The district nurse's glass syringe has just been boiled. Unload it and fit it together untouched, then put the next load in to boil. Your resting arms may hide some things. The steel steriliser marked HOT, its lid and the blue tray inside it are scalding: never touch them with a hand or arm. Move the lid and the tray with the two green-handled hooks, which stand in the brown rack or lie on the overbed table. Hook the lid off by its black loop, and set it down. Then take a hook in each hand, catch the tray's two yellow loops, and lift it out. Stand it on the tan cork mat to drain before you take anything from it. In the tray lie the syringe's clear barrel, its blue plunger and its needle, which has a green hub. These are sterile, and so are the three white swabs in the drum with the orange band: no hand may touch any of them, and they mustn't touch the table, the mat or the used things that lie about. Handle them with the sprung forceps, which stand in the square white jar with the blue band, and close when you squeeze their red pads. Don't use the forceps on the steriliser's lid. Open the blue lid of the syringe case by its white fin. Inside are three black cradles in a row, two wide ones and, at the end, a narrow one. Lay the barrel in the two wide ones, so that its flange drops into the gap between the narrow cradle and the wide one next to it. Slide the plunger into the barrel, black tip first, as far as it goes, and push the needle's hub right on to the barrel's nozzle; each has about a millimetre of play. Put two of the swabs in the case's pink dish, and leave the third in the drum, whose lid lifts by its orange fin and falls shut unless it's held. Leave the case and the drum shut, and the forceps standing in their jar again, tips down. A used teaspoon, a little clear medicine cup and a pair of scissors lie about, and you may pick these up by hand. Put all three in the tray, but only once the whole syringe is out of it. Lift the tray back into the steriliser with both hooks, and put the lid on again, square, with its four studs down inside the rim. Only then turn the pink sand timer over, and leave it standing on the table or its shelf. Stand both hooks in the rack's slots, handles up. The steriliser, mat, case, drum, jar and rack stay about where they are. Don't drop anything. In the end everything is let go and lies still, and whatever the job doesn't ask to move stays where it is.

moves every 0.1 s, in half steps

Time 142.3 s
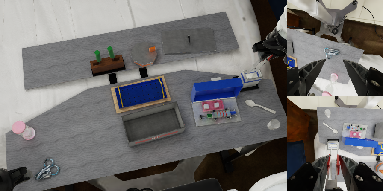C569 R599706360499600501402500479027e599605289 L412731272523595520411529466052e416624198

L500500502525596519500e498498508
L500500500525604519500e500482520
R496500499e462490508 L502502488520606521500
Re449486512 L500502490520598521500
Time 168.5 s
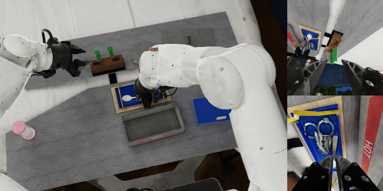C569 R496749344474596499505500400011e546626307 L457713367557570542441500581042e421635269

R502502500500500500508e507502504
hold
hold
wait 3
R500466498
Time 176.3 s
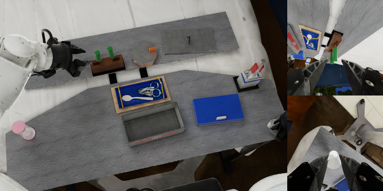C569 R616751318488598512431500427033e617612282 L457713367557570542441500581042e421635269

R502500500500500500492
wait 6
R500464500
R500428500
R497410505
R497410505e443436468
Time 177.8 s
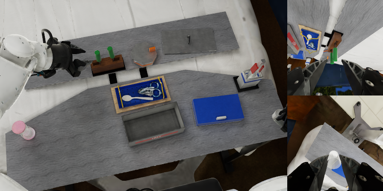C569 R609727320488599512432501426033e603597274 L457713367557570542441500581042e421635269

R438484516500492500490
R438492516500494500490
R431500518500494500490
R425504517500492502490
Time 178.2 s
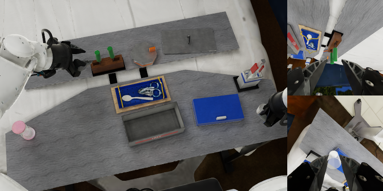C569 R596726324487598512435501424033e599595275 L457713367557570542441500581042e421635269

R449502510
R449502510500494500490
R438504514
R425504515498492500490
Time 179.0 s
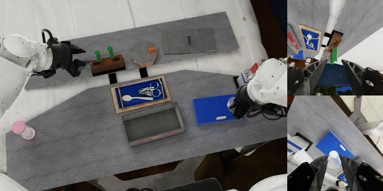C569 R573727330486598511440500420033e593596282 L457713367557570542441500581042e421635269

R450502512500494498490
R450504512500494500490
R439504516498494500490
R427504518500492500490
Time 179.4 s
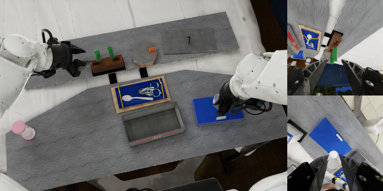C569 R562728333486598510443500418033e588598286 L457713367557570542441500581042e421635269

R450502512
R451504510498496498490
R439504516498494498490
R425504519500492500490e474516527
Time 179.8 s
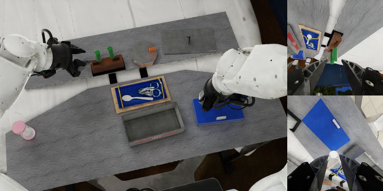C569 R550728336486599510446501416033e582599291 L457713367557570542441500581042e421635269

R450504512e488512518
R449504510500494500490
R438504514500494500490
R425504517500492500490
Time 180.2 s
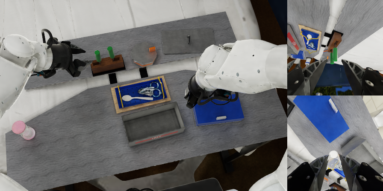C569 R539729340485598509448500414033e577602295 L457713367557570542441500581042e421635269

R451504510
R449504510500494500490
R438504514
R425504517500494500490
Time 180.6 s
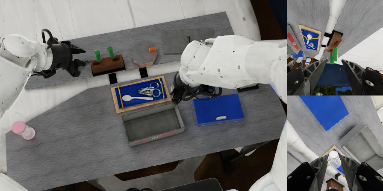C569 R528729343485598509451501413033e571605298 L457713367557570542441500581042e421635269

R449504510500494498490e480518518
R447504507498494500490e482520519
R436504513498494502490
R423504517500492500490
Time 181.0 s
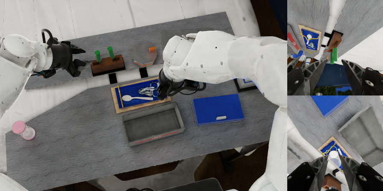C569 R516729346485598509454501411033e565609301 L457713367557570542441500581042e421635269

R447506507
R446506505
R437506509498496500490
R422504512500492502490e464536517
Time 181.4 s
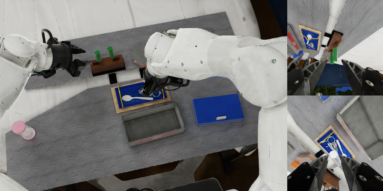C569 R505730349485599508457501410033e558613303 L457713367557570542441500581042e421635269

R447504507500494502490e479528514
R452514506498494500490
R452520506
R448520504500494500490
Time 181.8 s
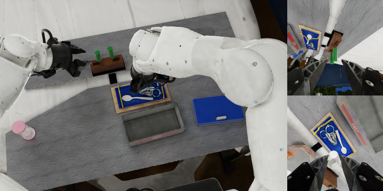C569 R496732352485599508459501409033e552619306 L457713367557570542441500581042e421635269

R465516499
R482520496
R491524496
R493524496
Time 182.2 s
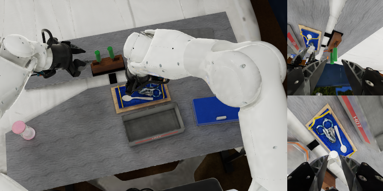C569 R492736352485598508460501408033e549623307 L457713367557570542441500581042e421635269

R496520497
R498516498e504514509
R498514500e504514509
R495514497
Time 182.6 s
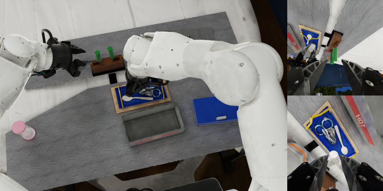C569 R492739353485599508461501408033e550625308 L457713367557570542441500581042e421635269

R495514497
R495510497
R495506497
R496502497
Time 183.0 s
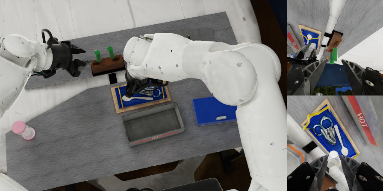C569 R492741352485599508461501408033e549627309 L457713367557570542441500581042e421635269

R496500497
R496500497
R496500497
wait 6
R498520500
R496538497500500502490
R501542496
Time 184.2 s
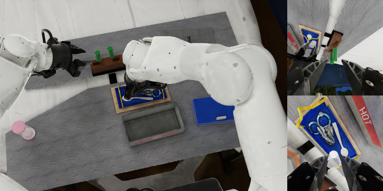C569 R491745352483598507461500408033e548629310 L457713367557570542441500581042e421635269

R506536501
R504520503500500500514
R504508503500500500512
R504502503500500498508
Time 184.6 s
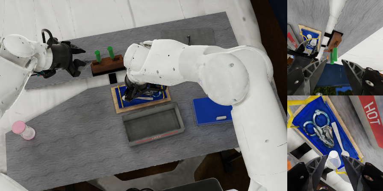C569 R491748351483598507461500408044e548632310 L457713367557570542441500581042e421635269

R505500503
R505502503
R505502503
hold
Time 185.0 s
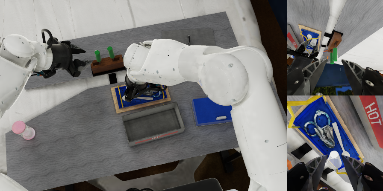C569 R491748352484598507461500408044e548631310 L457713367557570542441500581042e421635269

hold
R502466500
R500430500
R495408503
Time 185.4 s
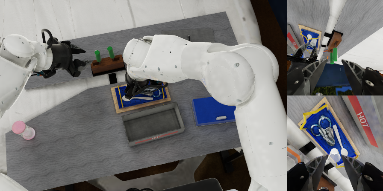C569 R492740352485599507461500408044e550626309 L457713367557570542441500581042e421635269

R495408503e530450486
R498416510502498509500e541458490
R498422518503496515500
R504432529507490524500
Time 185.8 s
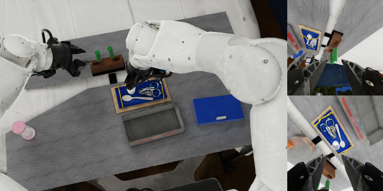C569 R491725354478597508464500407044e557619307 L457713367557570542441500581042e421635269

R501436537512486533500
R502450541510486533500
R495460544510486533500
R484476546510488533500
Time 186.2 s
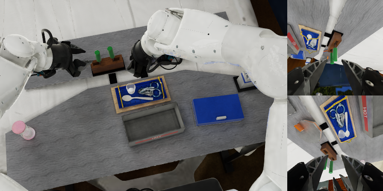C569 R489715363454588512475500403044e568617308 L457713367557570542441500581042e421635269

R481488541506490528500e532536521
R481494531504492521500
R479496524505494517500
R482498519503496513500
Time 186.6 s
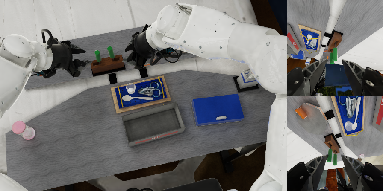C569 R486714369442580512481501402044e571623311 L457713367557570542441500581042e421635269

R485498513502496511500
R487498514502496511500
R487498512502496509500
R490498510503498507500
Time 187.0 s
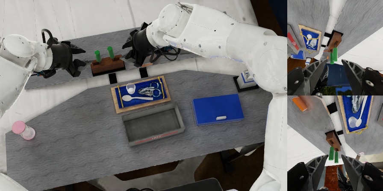C569 R484714371437577512483501401044e571626312 L457713367557570542441500581042e421635269

R488496508502498509500
R488498510502496509500
R493498507501498506500
R495498503
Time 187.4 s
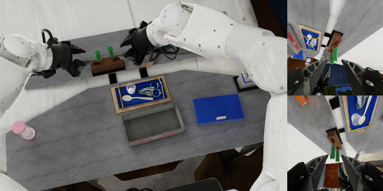C569 R482714373434574512485502401044e571628313 L457713367557570542441500581042e421635269

R496496499
R496496501
R496496501
R496496499
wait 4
R485516503 L510516510
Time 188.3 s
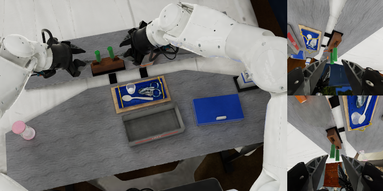C569 R481714373433573512485502401044e571629314 L457713368557570542441500581042e421635270

R473528505 L521530517
R471532502 L521532515
R475526501 L516524511
R479522502 L514520513500498502500
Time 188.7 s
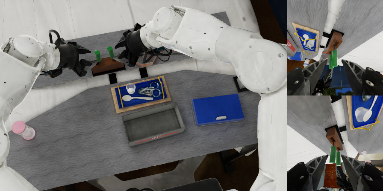C569 R477719374433573512485502401044e567633315 L461718370557571542441500581042e423638273

R482520500 L514518511
R485516501 L511514508
R487512501 L507510506
R489510502 L509508506
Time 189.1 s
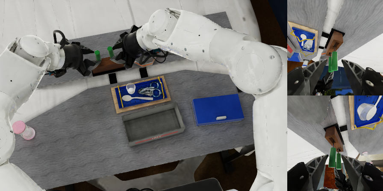C569 R474721374433573512485502401044e564636315 L463721372556571542440500580042e425639275

R490510500 L509508508
R490512500 L509510508e516498513
R490510500 L507510506e516496513
R492506500500500500460 L500506502500500502460
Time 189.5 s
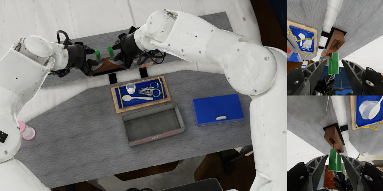C569 R473723374433573512485502401037e563638316 L465723373557571542440500580035e427639277

R496502499500500500460 L498500502500500500460
R498502500500498500471 L500498502500500500473
R498502500500498500483 L500498502500500500483
R498502500500500498483 L500500500500500500483
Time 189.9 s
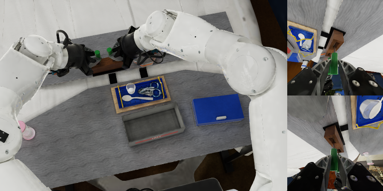C569 R473723375433573511485502401018e562638316 L464723373556571542440500580018e427639278

R498502498500500498483 L500500500500500500483
hold
hold
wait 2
R500478498 L500484500
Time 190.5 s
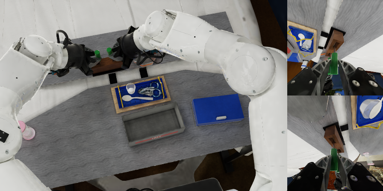C569 R472723374433574512485502401018e562637315 L464722373556571542440500580018e427639277

R500454498 L500468500
R499436504 L500458502
R501434506 L500460500
R505430505 L500462500
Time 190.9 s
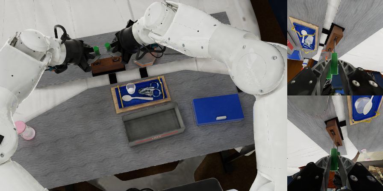C569 R472712374434574511486502401018e564631314 L464715373556571542441500580018e427635276

R508422502 L500462500
R507438504 L500474502
R532464494501502504490 L502458498
R557484479 L505438495
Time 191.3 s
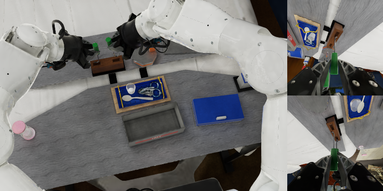C569 R476703371433573511486501401018e569625312 L465708372556571542440500580018e427632274

R558488487499502504490 L504438499
R557492489e567492491 L524470484
R567502481501502504490e576494489 L539492467
R572504478499504506490 L549496459
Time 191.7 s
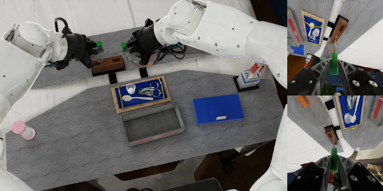C569 R488704367431572510486501401018e581622310 L470703368556571542440500580018e426627270

R549500490 L530494475
R545502489 L534504472500502498490
R553506480501502504490 L544512464
R568512477 L557514451
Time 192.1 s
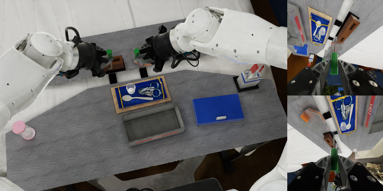C569 R498706362430571510486500401018e590621307 L478704362557571542441500580018e424625267

R548506487 L537506467
R536508485 L529512469
R533516478e541510488 L527520467
R535520479500502502490e541514488 L530522463
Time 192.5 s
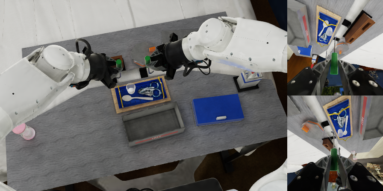C569 R505709358430570511485501401018e598621304 L485708355557571542441500581018e423624264

R523510488 L517514477
R517510489 L510512482
R515512489 L506514483
R513514488 L506514483
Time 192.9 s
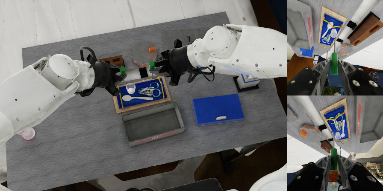C569 R508711354429570511485500401018e601622303 L487711351557571542441500581018e422624263

R512510492 L505512487
R509506494 L504510489
R509506496 L504510489
R507506497 L502510490
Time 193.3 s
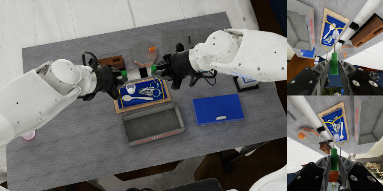C569 R509713352429570511485500401018e603623302 L488713349557571542441500581018e422624263

R509506496 L502510490
R509506496 L502508490
R506504499 L501506494
R504500503
